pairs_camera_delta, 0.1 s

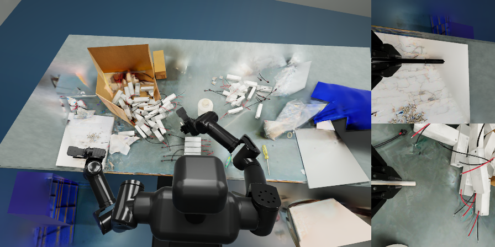R -8 23 1273, -25 2 97, 81 -55 22, 7. L -575 212 1173, -50 28 82, 7 -93 36, 10. Camera 1213, 1 -36 -93

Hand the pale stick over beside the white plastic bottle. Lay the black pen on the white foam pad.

R: position x=+1 y=+0 z=+1 rotation rx=-0.1 ry=+0.6 rz=+0.2 grip=+15 | L: position x=+0 y=+1 z=+1 grip=+13
